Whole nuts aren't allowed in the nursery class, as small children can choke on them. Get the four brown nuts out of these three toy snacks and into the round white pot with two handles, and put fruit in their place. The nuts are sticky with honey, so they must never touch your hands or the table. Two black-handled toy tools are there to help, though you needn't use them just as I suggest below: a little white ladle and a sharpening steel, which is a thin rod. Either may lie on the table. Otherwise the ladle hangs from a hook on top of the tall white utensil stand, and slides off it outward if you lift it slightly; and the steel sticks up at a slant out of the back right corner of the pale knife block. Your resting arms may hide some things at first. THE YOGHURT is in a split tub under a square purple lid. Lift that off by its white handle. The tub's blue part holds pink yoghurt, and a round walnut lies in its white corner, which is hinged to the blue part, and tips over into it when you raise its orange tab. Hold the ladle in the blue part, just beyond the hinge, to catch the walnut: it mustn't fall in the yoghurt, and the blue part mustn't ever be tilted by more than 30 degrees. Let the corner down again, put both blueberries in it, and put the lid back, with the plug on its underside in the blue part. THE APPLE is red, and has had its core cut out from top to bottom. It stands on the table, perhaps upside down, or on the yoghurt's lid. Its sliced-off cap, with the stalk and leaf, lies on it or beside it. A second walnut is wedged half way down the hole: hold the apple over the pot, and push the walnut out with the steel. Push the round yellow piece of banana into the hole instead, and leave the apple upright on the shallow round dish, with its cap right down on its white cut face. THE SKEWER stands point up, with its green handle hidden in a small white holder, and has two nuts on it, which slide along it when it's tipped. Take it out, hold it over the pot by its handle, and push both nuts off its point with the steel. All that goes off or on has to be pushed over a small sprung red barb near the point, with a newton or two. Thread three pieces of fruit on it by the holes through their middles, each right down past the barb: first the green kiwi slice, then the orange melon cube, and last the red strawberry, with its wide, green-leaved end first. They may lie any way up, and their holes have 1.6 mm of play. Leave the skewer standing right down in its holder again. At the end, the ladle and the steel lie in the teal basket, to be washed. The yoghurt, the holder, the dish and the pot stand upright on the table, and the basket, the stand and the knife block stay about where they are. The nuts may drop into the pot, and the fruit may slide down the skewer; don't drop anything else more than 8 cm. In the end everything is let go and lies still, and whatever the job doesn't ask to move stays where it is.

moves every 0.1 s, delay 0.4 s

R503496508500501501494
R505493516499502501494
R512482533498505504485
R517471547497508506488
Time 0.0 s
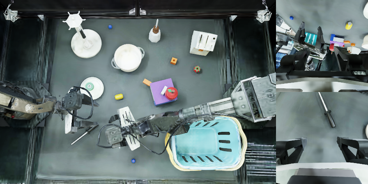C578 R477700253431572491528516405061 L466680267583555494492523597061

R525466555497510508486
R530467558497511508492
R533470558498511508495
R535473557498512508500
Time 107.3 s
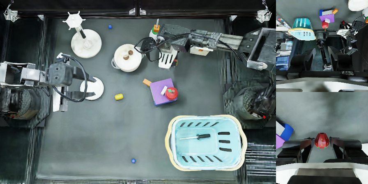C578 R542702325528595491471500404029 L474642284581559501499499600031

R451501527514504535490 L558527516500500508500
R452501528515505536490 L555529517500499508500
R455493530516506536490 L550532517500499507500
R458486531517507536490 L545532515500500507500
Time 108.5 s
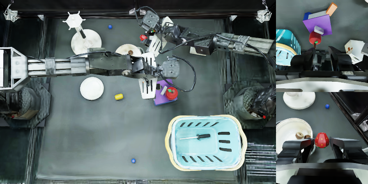C578 R507687347435566537452503412029 L523675296555584501499500600031

R531456521521514527490 L501484501501500497500
R532472517519513523490 L500488500
R526496510515509517490 L499494499
R520514505511506512490 L500497498
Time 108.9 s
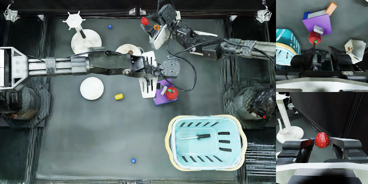C578 R509670357425527560438503421029 L523674297555583500499500600031

R512521501506503506490
R508520500504501503490
R505518501
R503517501
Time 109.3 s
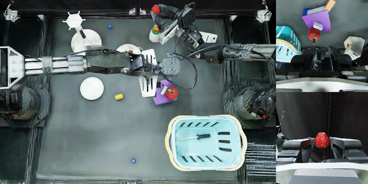C578 R518662362431494572428501431029 L524671297557582501499499600031

R502514500
R501510500
R501507500
R501504500
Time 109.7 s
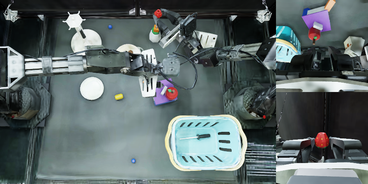C578 R520668362432488573427501432029 L523671297557582501499499600031

R501503500
R501503500
R501502500
R501502500
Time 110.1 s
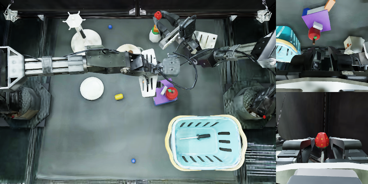C578 R520670362433487573427501432029 L523671297557582501499499600031

hold
hold
hold
hold
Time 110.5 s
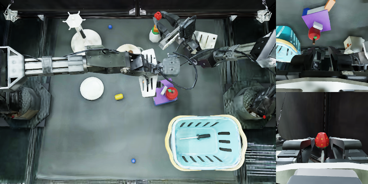C578 R520671362432487573427501432029 L523671297557582501499499600031

hold
R501500501
R501502501
R500503500
R500505500
R500507499
R500506499
R499506499
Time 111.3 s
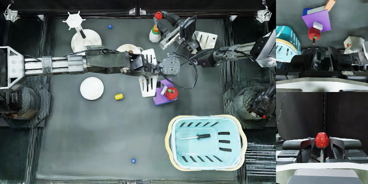C578 R521671362433487573427501432029 L523671297557582501499499600031

R500507500
R499507499
R499508499
R499506500
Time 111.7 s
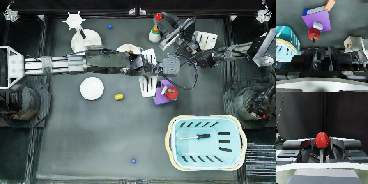C578 R521673362433487573427501432029 L523671297557582501499499600031

R498505499
R498504500
R498504500
R498504500
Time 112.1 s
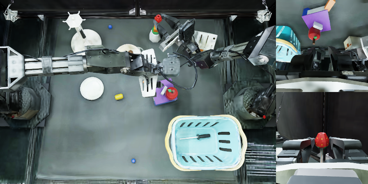C578 R521676362433488573426501432029 L523671297557582501499499600031

R498505500
R498505501
R498505501
R498506500
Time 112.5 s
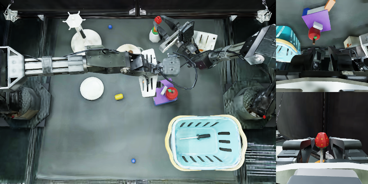C578 R521678362433488573427501432029 L523671297557582501499499600031

R498504501
R497504501
R497504501
R497504501
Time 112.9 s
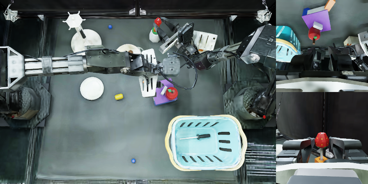C578 R521681361433488573427501432029 L523671297557582501499499600031

R497504501
R497505501
R498503500
R498503501
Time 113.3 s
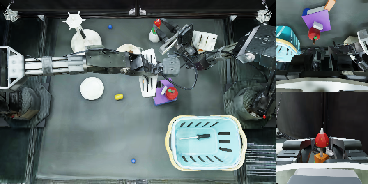C578 R521683362433488573427501432029 L523671297557582501499499600031

R497505501
R497504501
R497503500
R498503500
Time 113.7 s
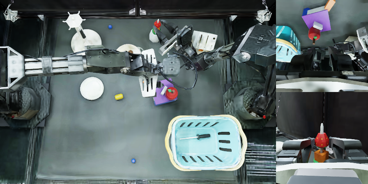C578 R521686362433488573427501432029 L523671297557582501499499600031

R498502500
R497500501
R497501500
R497500500
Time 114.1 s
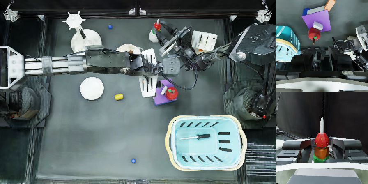C578 R522688362433489573427501432029 L523671297557582501499499600031

R498500500
R498500500
hold
R498501500
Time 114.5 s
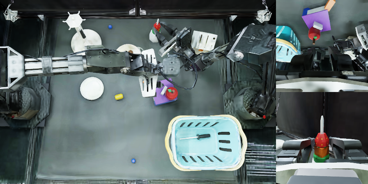C578 R521689362433488573427501432029 L523671297557582501499499600031

R498500500
hold
hold
hold
hold
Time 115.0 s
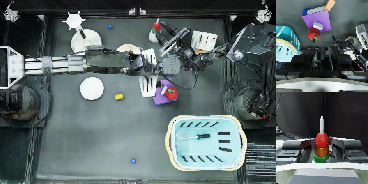C578 R521689362433487573427501432029 L523671297557582501499499600031

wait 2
L506502498
L511505495
R500500500500501500514 L522510488
L529514484
R501494498500500500512 L527515482
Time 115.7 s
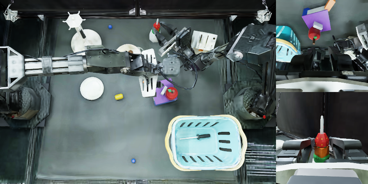C578 R521689362433487573427501432029 L524671297557582501499499600031

R501487496 L523514484
R503476494 L516514490
R505470492 L511514495
R505473493 L507512498
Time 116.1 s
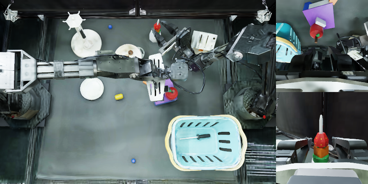C578 R521689362433488573426500433041 L531674294557582501499499600031

R505478493 L505511500
R505480494 L503510500
R505482494 L502510500
R504485494 L500512500
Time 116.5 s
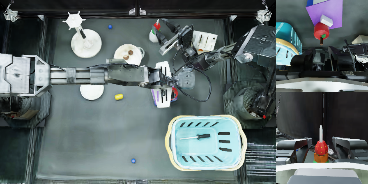C578 R522683361433488573426500432041 L536679290557582501500499600031

R503487495 L498513499
R502490496 L498511500
R502490496 L498511499
R503489496 L498512499
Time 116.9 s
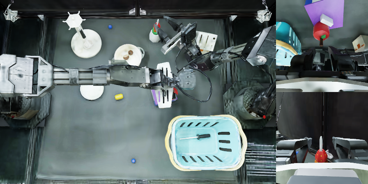C578 R523678360433488573426500432041 L537681290558581501499499600031

R503488495 L498513499
R502492496 L497512499
R501494497 L497510499
R501496498 L498508499
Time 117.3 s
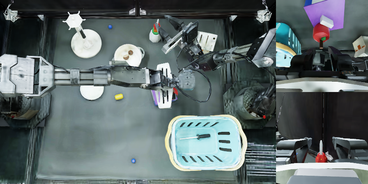C578 R524675359433488573426500432041 L537683290558581501499499600031

R501497497 L498507499
R501496497 L497507499
R501496498 L497506499
R501497498 L498505499
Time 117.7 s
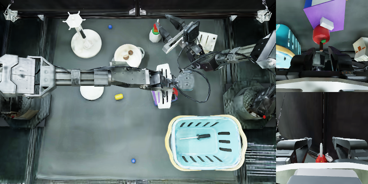C578 R524674359433488573426500432041 L537684290558581501499499600031

R501498499 L499504499
L499504500499500501470
L499502500499500500470
L499501501500500500483
L499501501500500500493
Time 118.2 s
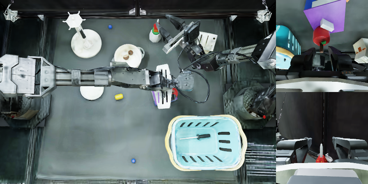C578 R524673358433488573426500432041 L537685290558582501499499600031

L499501501500500500493
L499500502500500500493
hold
hold
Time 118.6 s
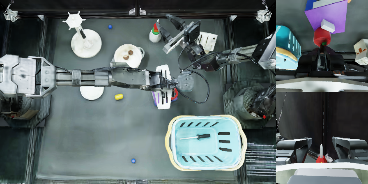C578 R524673358433488573426500432041 L537686290558582501499500600008

hold
L499501502
L499500502
L498501502
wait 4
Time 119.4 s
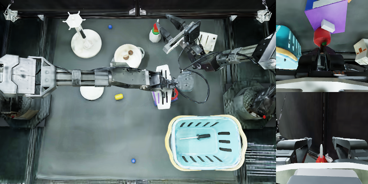C578 R525672358433487573426500432041 L537686290558581501499500600008

hold
L499500500
L499499500
L500497501
L501495501
R496497493498497500506 L502493501
R493494487497493500506 L503489501
R486485469495485499513 L504485502
R482480454493479497510 L504482501
R484484440493475494509 L502476500500501498493
R488492433494473492500 L499471498500502498493
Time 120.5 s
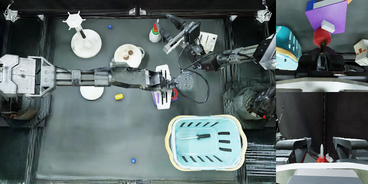C578 R524672357432488572427500431045 L536686289557582500499500600008

R495507429494473489500 L492470489500506498493
R501516429495474487500 L486469482500510497493
R508525431496476485500 L474479469499516498493
R513529433497476484500 L464488459498520499493
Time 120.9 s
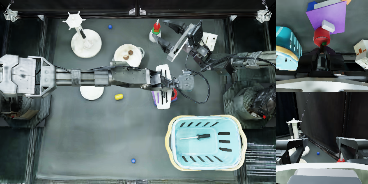C578 R520666342416496554446497416059 L536685289554584500500500600008

R519533436497478483500 L456493455497521499493
R524535439498479483500 L452495453497522498493
R529535445500481483500 L450502458497521497493
R531535451501483483500 L450509461497519497493
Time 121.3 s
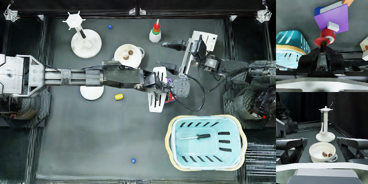C578 R521670318404511526474498404060 L529680283553584492515501599008

R527530464501488486500 L450517467497516497493
R520523474501491489500 L450521473498514497493
R511515487500496493500 L454521479499511497493
R505510494499498496500 L458520484499508497493
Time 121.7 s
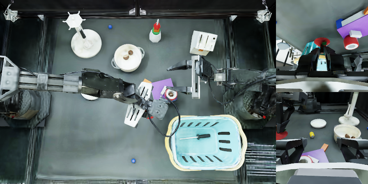C578 R530680298404529502498500400060 L512682267549584475542503591008

R501507497498500498500 L466516490500506498493
R500506498 L471514492500505499493
R500506499 L478514495500503499493
R500505499 L483516496500502499493
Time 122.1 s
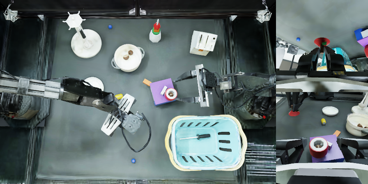C578 R537685290408539494508502400060 L497689259546582466557502582008

R500504499 L490521497
R500503499 L495525497
L498528498
L497527499
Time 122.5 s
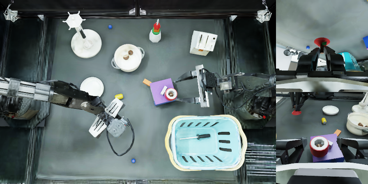C578 R537686290408539494508501400060 L485696256545581463563500578008

L498519499
L498514499
L499508498
L499507498
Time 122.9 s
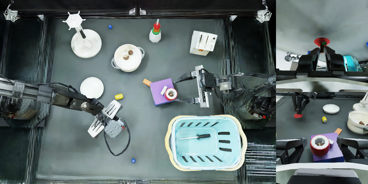C578 R537687290409540493508501400060 L483703255547580463564498577008

L498505498
L498505498
L498505498
L498504498
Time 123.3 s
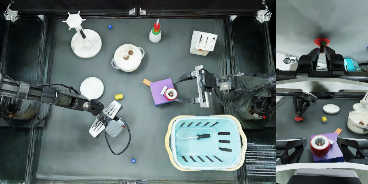C578 R537687290409540493508501400060 L483706255547580463563499577008

L498504498
L499502499
L499502499
hold
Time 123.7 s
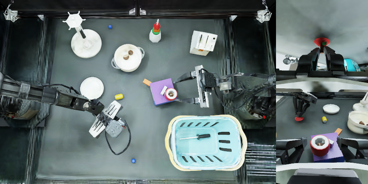C578 R537687290409540493508500400060 L483706255547580463563499578008

hold
hold
R499501498 L500500500501500500508
R498502498
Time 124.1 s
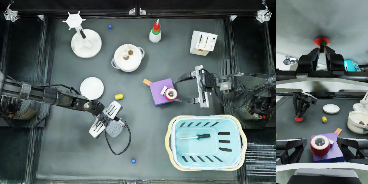C578 R537687290409540493508500400060 L483707255546581463563500578008

R497507496 L500499500500500500514
R495510497 L500499500500500500508
R494514497 L499494501500500500510
R495515498 L499488502500500500505
R495514499 L498477503
R495513500 L498469506500499498500
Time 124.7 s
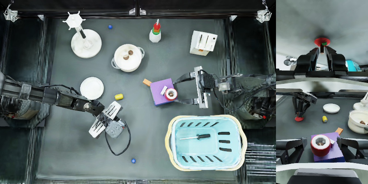C578 R536688289409540493508501400060 L483707255546581463564499577016

R496510500 L502469512501494496500
R497506500 L506474518502490495500
R498502500 L511482527502482493505
R498499499 L513488533502476491505
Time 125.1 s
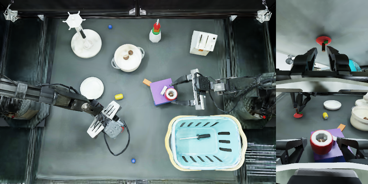C578 R535694289409541493508500400060 L481704255544582463564501577023

R498499499 L515488539501471488513
R498498500 L516487543500468486511
R499497499 L510494546499465485513
R499497500 L503502548498464485507
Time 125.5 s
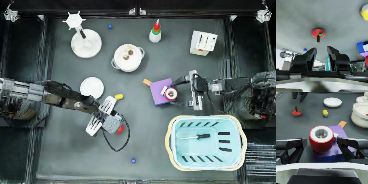C578 R534697289409541493507500400060 L483697260552580471551497586026

R499497500 L495509546497467484500
R499498500 L489516542497471485500
R498498500 L489515531498480488500
R499498500 L491510522499486491500
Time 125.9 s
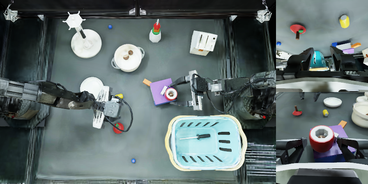C578 R534697288409541493507500400060 L486696274570571496512494599042

R499498500500500500460 L494505513500493495500
R499499500500500500460 L497502507501497498500
R499500501500500499460 L499501504
R499500500500500500460 L500501503
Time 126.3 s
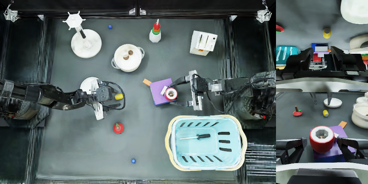C578 R534697288409541493507500400060 L483700286578560518478499598043

R500500500500500500460 L499501503
L500501503
L500501502
L500500502
